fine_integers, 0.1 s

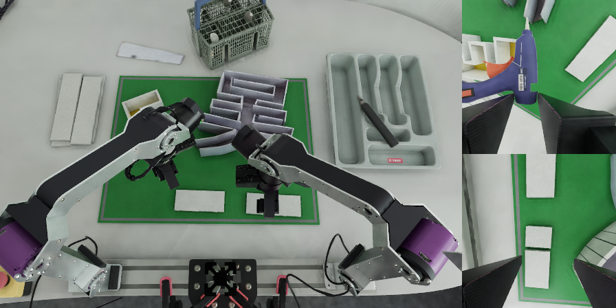R 199 -102 85, 0 1 -100, 100 -4 0, 71. L 268 162 137, 18 27 -95, -85 -44 -29, 29. Camera 0 -6 861, 35 -2 -94, -1 -100 1
19923,-10179,8539,-22646,-21677,-50,7107,26810,16202,13688,-24191,14372,-317,2935

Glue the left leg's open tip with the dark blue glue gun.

19146,-9518,7710,-22687,-21715,82,7170,27174,15799,13403,-23777,14602,-87,0
